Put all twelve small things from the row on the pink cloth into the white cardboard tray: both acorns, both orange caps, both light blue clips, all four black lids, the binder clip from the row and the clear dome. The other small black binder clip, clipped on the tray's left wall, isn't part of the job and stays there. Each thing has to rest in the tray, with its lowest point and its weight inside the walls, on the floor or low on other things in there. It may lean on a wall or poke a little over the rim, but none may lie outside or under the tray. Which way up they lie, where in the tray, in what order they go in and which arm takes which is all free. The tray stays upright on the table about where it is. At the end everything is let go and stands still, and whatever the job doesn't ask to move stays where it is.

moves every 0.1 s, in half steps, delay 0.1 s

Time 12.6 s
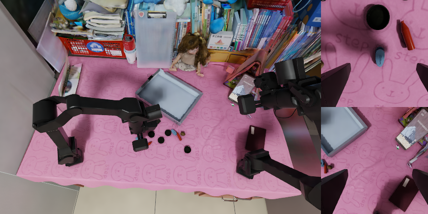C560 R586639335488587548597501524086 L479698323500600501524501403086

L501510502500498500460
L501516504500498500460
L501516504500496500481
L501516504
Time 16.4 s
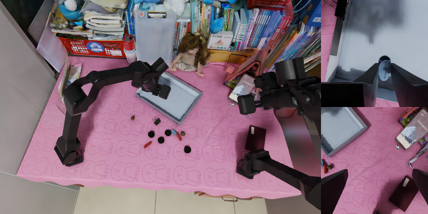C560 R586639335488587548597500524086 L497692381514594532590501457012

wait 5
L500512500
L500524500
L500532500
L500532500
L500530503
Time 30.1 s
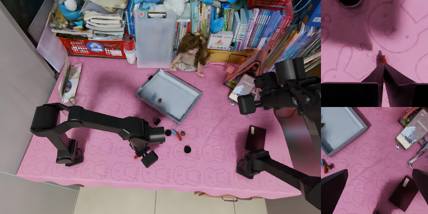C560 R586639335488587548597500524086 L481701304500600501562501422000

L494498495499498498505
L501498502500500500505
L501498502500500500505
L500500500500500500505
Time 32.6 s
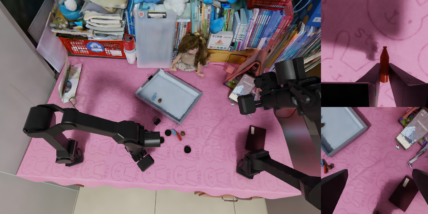C560 R586639335488587548597500524086 L478702302500600501563501422008

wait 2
L509498508500498497500
L531492531504492495500
L559484568506486491500
L581476607508480487500
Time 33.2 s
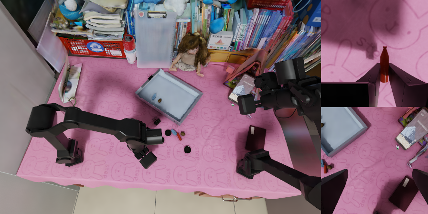C560 R586639335488587548597500524086 L482701306503600502565500424008

L587472645512474486500
L582470678516470485500
L565472704519466486500
L539474717519468486500
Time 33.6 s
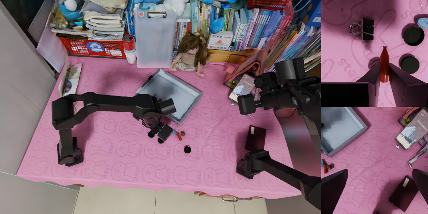C560 R586639335488587548597500524086 L499696337511599512578499437008

L513478719519468488500
L491482703520470493500
L474484675516474495500
L470490633513482498500
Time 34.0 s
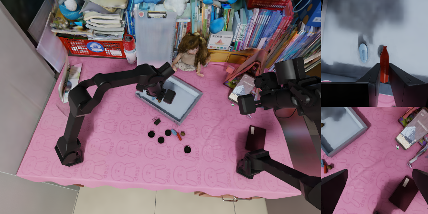C560 R586639335488587548597500524086 L501693379514595528590500456008

L476494581509488498500
L490500530
L501500504
hold
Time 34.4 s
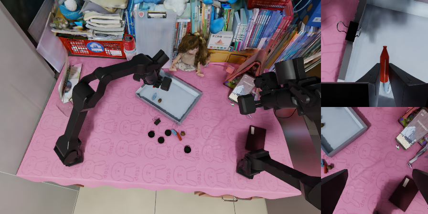C560 R586639335488587548597500524086 L498692393513593533593501462008

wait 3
L500512500
L500524500
L500530500
L500526500
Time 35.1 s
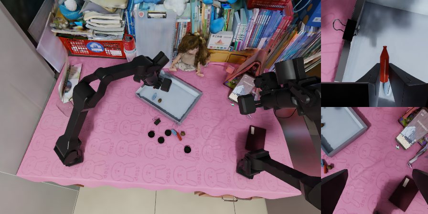C560 R586639335488587548597500524086 L498695393513593533593501462008

L500522500
L500522500
L500520500
L500516500
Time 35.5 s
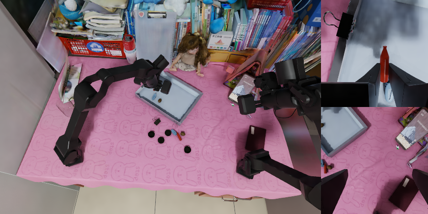C560 R586639335488587548597500524086 L498700393513593533593501462008

L500516500
L500516500
L500510500
L500506500500500500513
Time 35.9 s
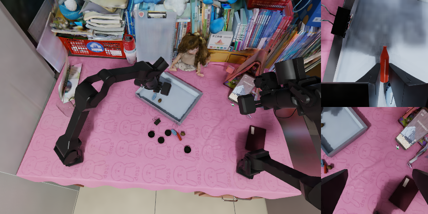C560 R586639335488587548597500524086 L498703393513593533593501462008

L500504500500500500513
L500492500500500500533
L499478498500500500521
L499468498500500500512
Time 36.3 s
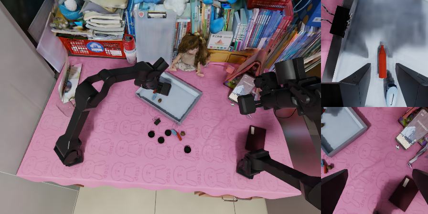C560 R586639335488587548597500524086 L498702393513593533593501462039

L500474500
L500490500
hold
hold
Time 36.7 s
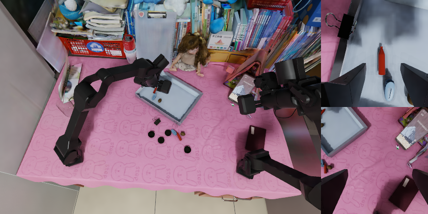C560 R586639335488587548597500524086 L498698393513593533593501462045

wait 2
L517498480497504500500
L559492423493512500500
L599486350488524504500
L614482293485530506500
L597480281485530506500
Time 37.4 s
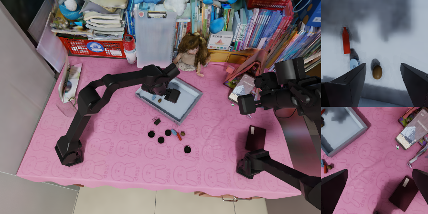C560 R586639335488587548597500524086 L511696373514595527588501452045

L567482304488526507500
L535488371492516506500
L512494446498506504500
L501500492
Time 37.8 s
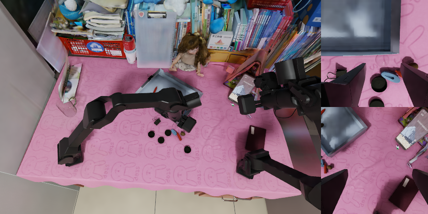C560 R586639335488587548597500524086 L523693340513597518580500439045

hold
hold
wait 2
L500512500
L500524500
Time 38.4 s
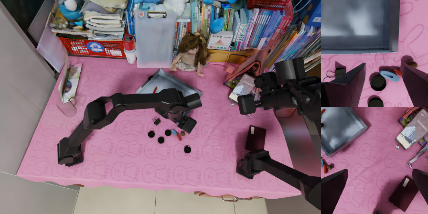C560 R586639335488587548597500524086 L523693339513598518580501440045

L500532500
L499532498
L499524498
L500522500
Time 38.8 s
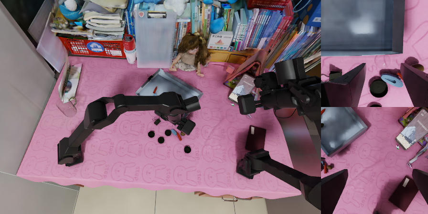C560 R586639335488587548597500524086 L523699339513598518580501440045

L500526500
L500532500
L500532500
L501524502
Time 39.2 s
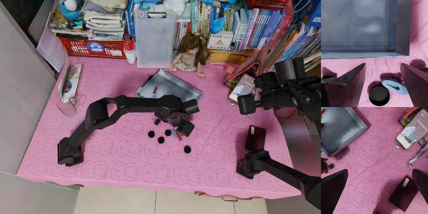C560 R586639335488587548597500524086 L523704339513598518580501440045

L500514500498500501473
L500504500498500501473
L500502500500500500487
hold
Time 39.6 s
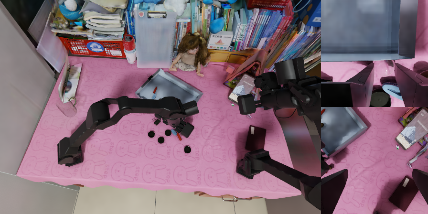C560 R586639335488587548597500524086 L523707339512598518580501440023

L498490497
L498476497500500500495
L498470497500500500505
L496470495
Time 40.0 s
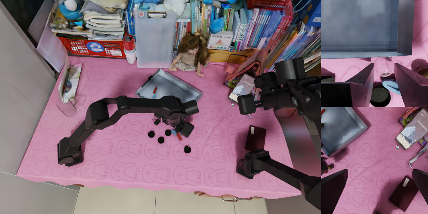C560 R586639335488587548597500524086 L522704339512598518580501440023

L496468495
L497478500
L498480501
L498476501
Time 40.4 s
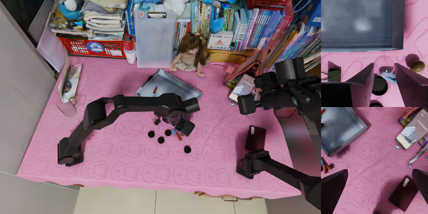C560 R586639335488587548597500524086 L522699338512598518580501439023

L499470498
L500468500
L500470500
L500480500
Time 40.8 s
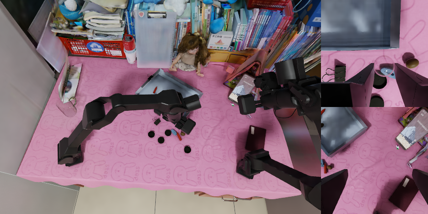C560 R586639335488587548597500524086 L522693338512598518580501439023

L500492500
hold
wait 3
L507512542502498496500
L515534642512496489500
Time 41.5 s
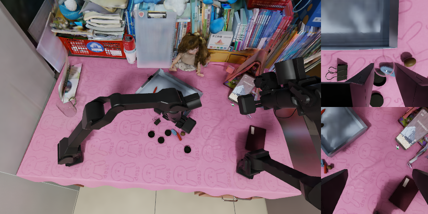C560 R586639335488587548597500524086 L522692339513598518580501440023

L507552725522494486500
L493546699522496489500
L492522596512498496500
L502504516
